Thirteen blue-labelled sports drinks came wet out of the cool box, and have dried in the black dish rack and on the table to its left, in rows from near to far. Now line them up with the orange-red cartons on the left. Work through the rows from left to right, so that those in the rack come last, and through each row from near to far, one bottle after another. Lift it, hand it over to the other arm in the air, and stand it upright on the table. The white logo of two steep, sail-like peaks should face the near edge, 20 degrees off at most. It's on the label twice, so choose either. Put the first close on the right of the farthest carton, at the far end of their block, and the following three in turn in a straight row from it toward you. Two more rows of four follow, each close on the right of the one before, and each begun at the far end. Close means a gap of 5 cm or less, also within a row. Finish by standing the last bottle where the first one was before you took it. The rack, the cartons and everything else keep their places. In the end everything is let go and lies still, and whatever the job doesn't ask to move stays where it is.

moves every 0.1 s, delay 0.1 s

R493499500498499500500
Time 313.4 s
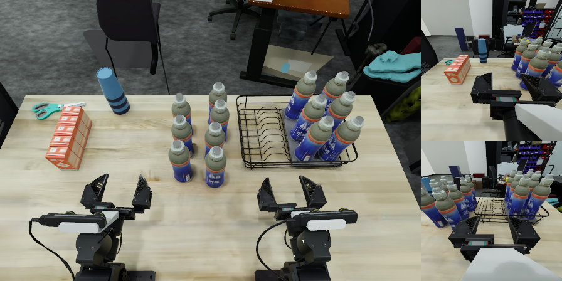C560 R557674317494507600600501506093 L440674315504509600600498496093

R485497499496499501500
R477494499493499501500
R477484499494502501500
R478472500495505501492
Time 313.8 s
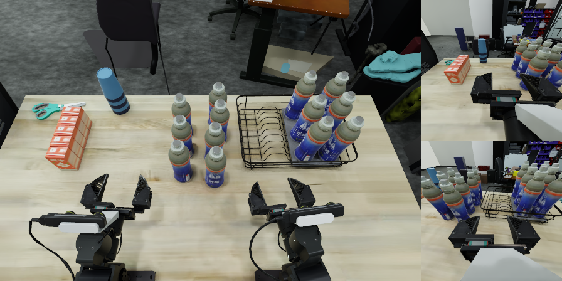C560 R548678316486517598599500515093 L440674315504509600600498496093

R480471501495507502492
R480472502494508502487
R479473502494508503491
R475471503495508504487
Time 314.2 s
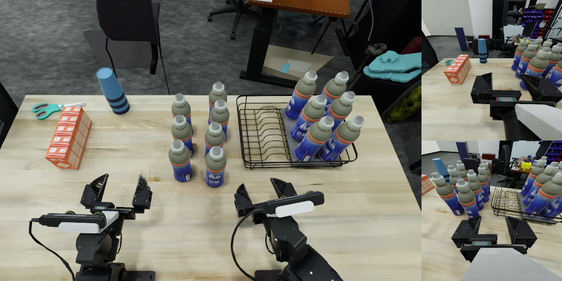C560 R536676314483529594598497519080 L440674315504509600600498496093

R472470503495507505491
R470470504495506505495
R468470504495505506500
R464470504495504507500
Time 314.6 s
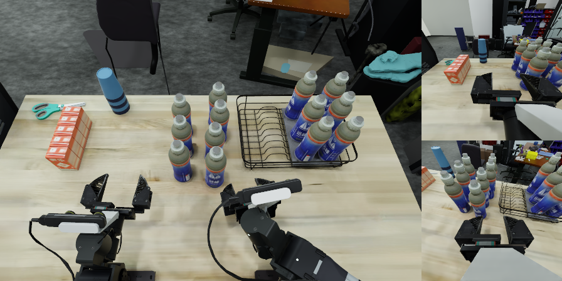C560 R525673312485541590598495519069 L440674315504509600600498496093

R462470503494503507500
R460471503494502507500
R458472503494502507500
R456472502494501507500
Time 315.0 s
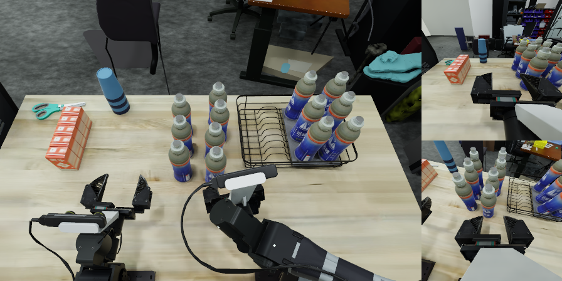C560 R513670312486552584598494521069 L440674315504509600600498496093

R455473502493501506500
R453475501492500506500
R451476500491499507500
R451479503491499507500
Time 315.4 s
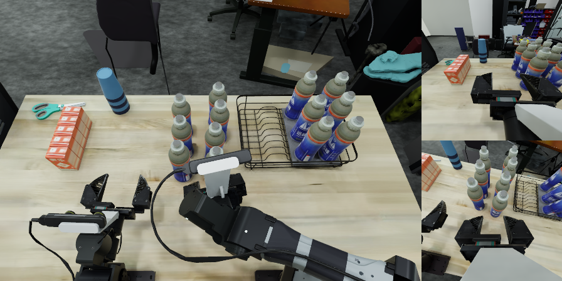C560 R501666311487561578597493522069 L440674315504509600600498496093

R452482506492499507500
R464486506495499506500
R472490510497499505500
R478491514498499505500
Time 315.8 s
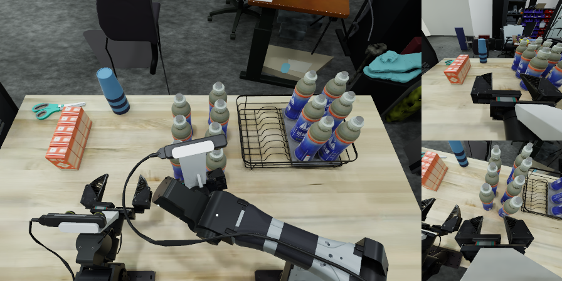C560 R489664312485568572597496523069 L440674315504509600600498496093

R480491517498499504500
R484492517499500503500
R487490517500500503500
R489490515501500503500
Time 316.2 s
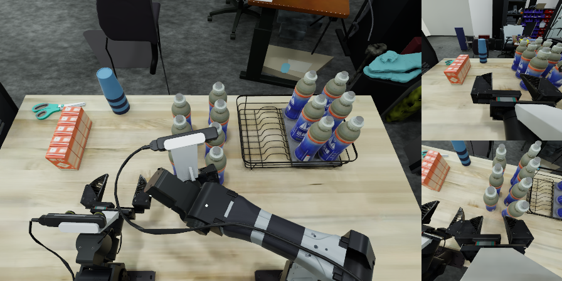C560 R485665315484570570597498524069 L440674315504509600600498496093

R491490516502500503500
R491490516502500504500
R491490516502500504500
R491490516502500503500
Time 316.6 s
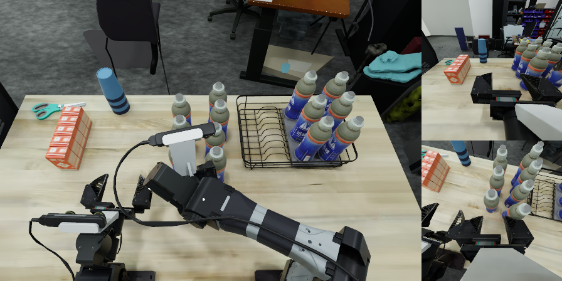C560 R484665318484571569597498524069 L440674315504509600600498496093

R491489513502500503500
R492489510502500503500
R493488509502500504500
R493487509502500504500
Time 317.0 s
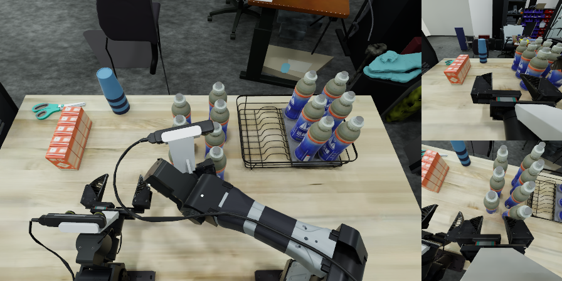C560 R483666319484571569597497525069 L440674315504509600600498496093

R493488508502501504500
R493487508503501504500
R495490506502501503500
R498495504
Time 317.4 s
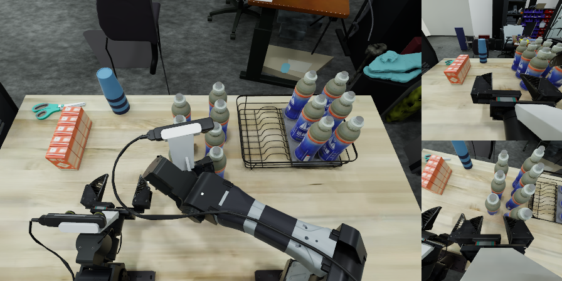C560 R482664321482570570597500525069 L440674315504509600600498496093

R500498503
hold
hold
hold
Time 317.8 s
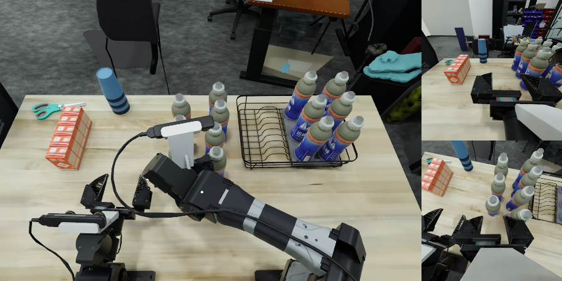C560 R481663321482569570597501524069 L440674315504509600600498496093

hold
R496502514501503500500
R493504527501507500500
R493506535500507499500 L502498502500502499500
R495506535501506499500 L503495504500505498500
R498503528501503500500 L507493507499509498500
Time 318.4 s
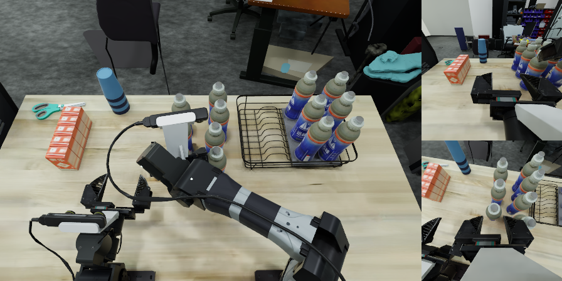C560 R478665330486569571598500519069 L440673315504509599600498496093

R498500522 L510490508499512499500
R498499511 L516483508500516499500
R497500504 L518477509501518499500
R497501500500498500494 L521475510502520500500
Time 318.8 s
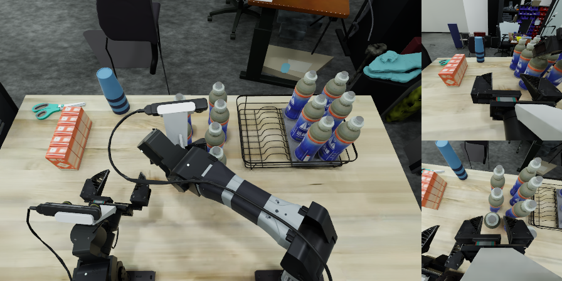C560 R478665337488568572599500516069 L440673318512512599599496489093

R497501500500499500494 L522477510502521501500
R497502499499499500492 L523479510502522501500
R497502499499499500495 L523480510502522502500
R498502499499499500460 L523482510502522502500
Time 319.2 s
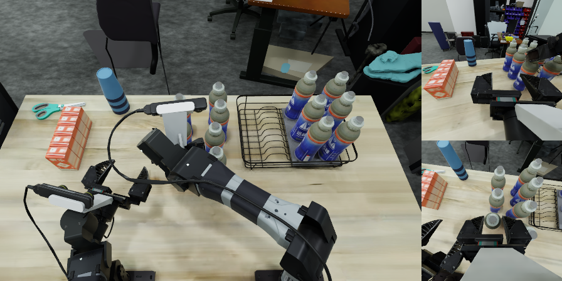C560 R478665337488568572599500516060 L444669322528513595596494472093

R499501499500499500460 L523483510502522503500
R499501500500499500461 L522484511503521503500
R500501500500500500463 L521484511504521503500
R499488499500494500463 L520487510504519502500
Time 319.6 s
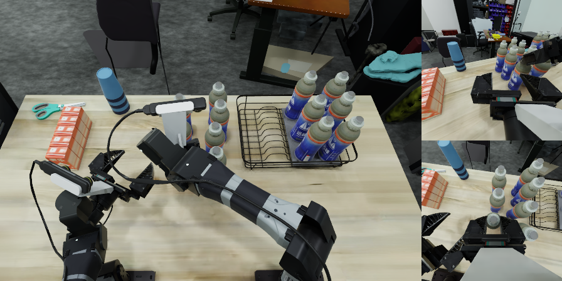C560 R477665337487569572599500517038 L449667327547515587588493454093

R499476498500489500463 L518489510504518502500
R496464498500483500490 L517489508504517502500
R494452498501480501490 L516489508504516503500
R487444501504477503490 L512489504505511503500
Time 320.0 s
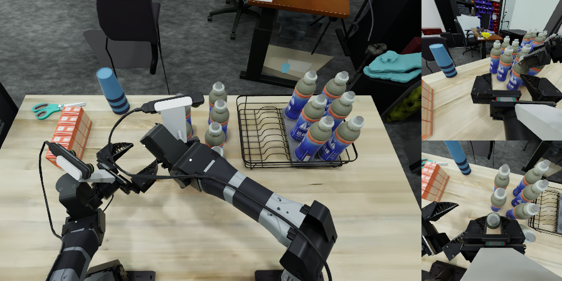C560 R478665336483573566596498527038 L453668331559517579580492441093

R480437505507476505490 L508489501505507502500
R471442509508476506490 L505489499505505502500
R467455508507477505490 L504490500504504502500
R474469505506483504490 L504490500504503502500
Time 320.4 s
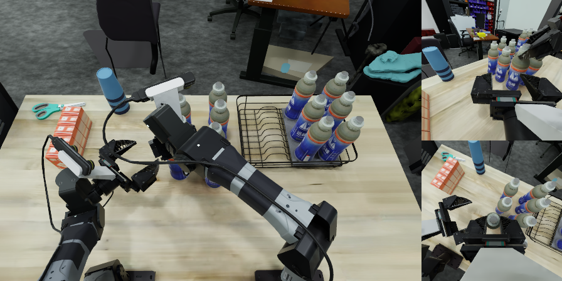C560 R471655338467573560588500548038 L454668332563517576577493437093

R477477503505486503490 L503490501504503501500
R480475504505488504490 L503493500503503501500
R480468506506489506490 L502496500
R483465506507491507490 L501498500
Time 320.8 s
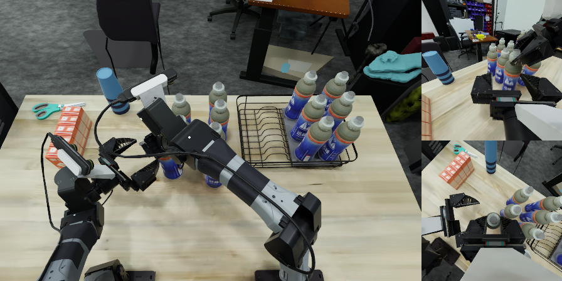C560 R464657339460575553579499561038 L455666332565515575576495435093

R486464505507493507490
R488466504506494507490
R489467504506494507490
R490468503506495506490
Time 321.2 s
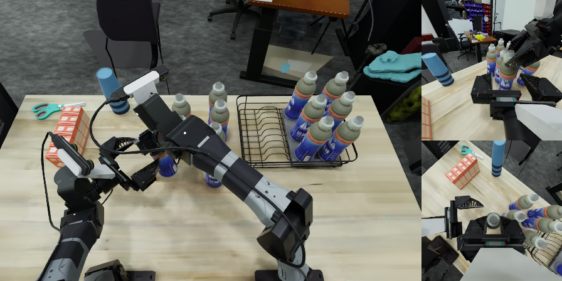C560 R460657340456574550575499567038 L455665332566515574575496434093

R490467504506495506490
R491466503506496507490
R493465503506497507490
R496465502506498507490
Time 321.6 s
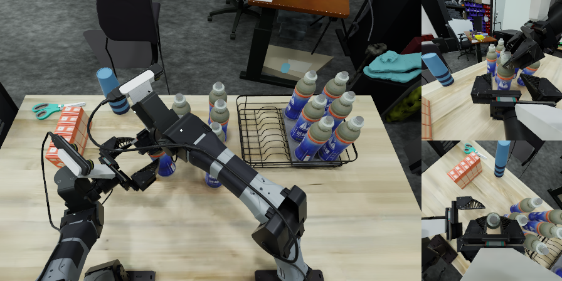C560 R457658340454575548572499570038 L455665332566515574575496434093

R497464502506499507490
R498465502506499507490
R499465502506499507490
R499469502505500506490
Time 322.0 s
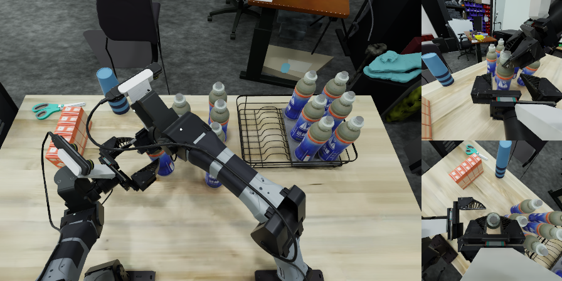C560 R457656341453574548571499571038 L455665332566515574575496434093

R500475500504500505490
R501480499504500504490
R502486498502500503490
R503488497
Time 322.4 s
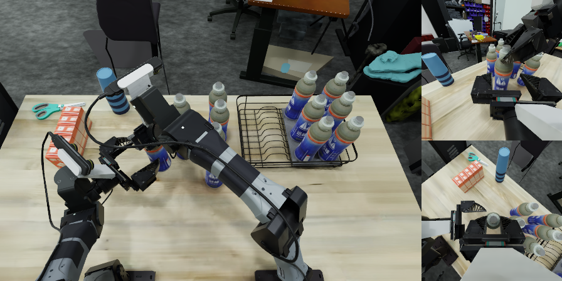C560 R456652342450571550571500571038 L455665332566515574575496434093

R503490497
R503492497
R502496498
hold
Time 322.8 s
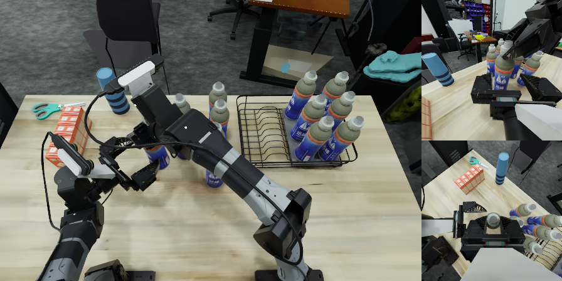C560 R456649341449569551571500571038 L455665332566515574575496434093

R500505500
R500507501
R500507501
R500507500
R500507500
R499507500
R499506500
R500506500
R499506500 L506499508
R499506500 L512498515
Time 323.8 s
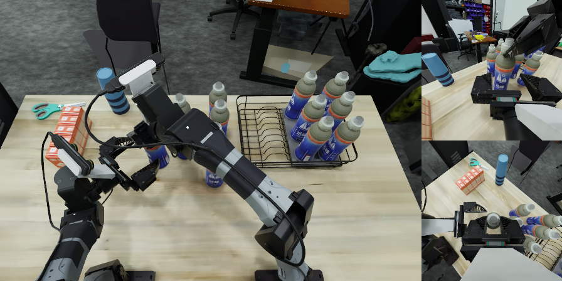C560 R456648341448568551571500571038 L455665332566515574575497434093

R500506500 L514499519
R499505500 L513499519
R500504500 L509499516498497499500
R499502501 L507499514498497499500
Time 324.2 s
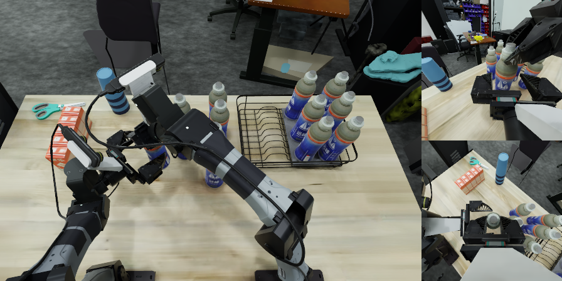C560 R457648341449569551571500571038 L460665337567515573574498433093

R499502501 L503498509499497499494
R499502500 L502499506499498499494
R499502500 L501500503499499499491
R499502500 L502500502499499499493
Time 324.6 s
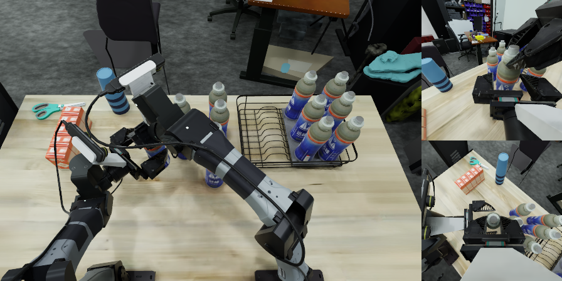C560 R457648341449569551571500571038 L461665340565515574575498434086

R499502500 L502500501499499499490
R499502501 L502499501499500499493
R499502501 L501499501499500499460
R499502500 L501499501499500499460
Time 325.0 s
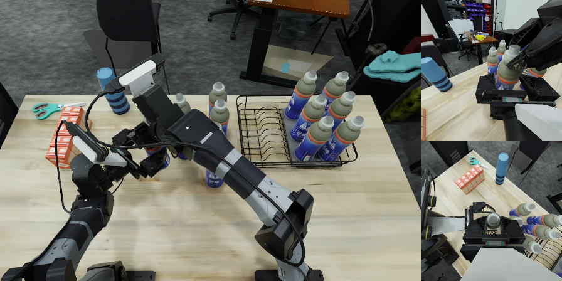C560 R457648341449569551571500571038 L461665340565515575576497435070

L501500500499500499460
R499502500 L501500500499500499460
R499503500500500499531 L501500500499500499460
R500503500500500499531
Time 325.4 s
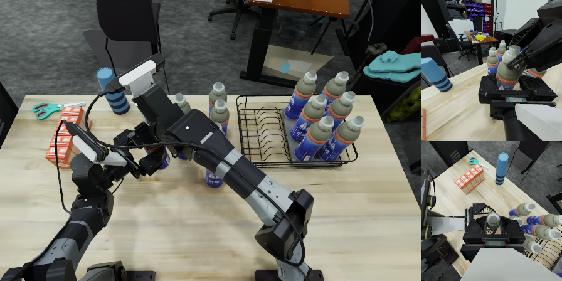C560 R457648341449569551571500571040 L461665340565515575576497435065

R504502497500502500526 L493500506500497499490
R509503492499504499500 L485493512504494501490
R514503486499507499500 L476491519506490501490
R520503484499509498500 L469490524506487501490
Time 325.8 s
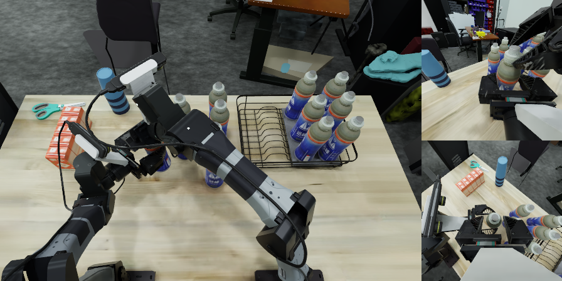C560 R457647341448567553572501570068 L460669342563518576578492437065

R522505482499511498500 L462487529507484502490
R523507482499512498500 L459485531507483502490
R526512484499514498500 L459480533508483502490
R528515486499515498500 L458477534509482502490
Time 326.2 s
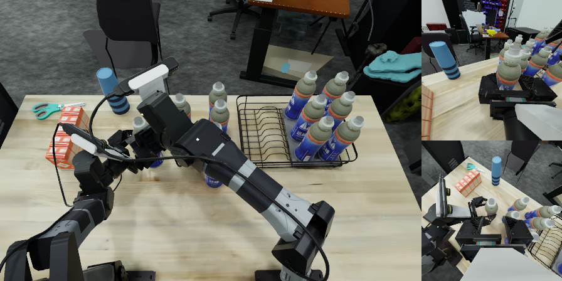C560 R462644337451565558578502563068 L452673349551520584586490450065

R529519489499515497500 L458476533509482503490
R529521491499515497500 L457477533509482503490
R529525494499514497500 L456477532509482503490
R529527496499514497500 L455476532509482503490
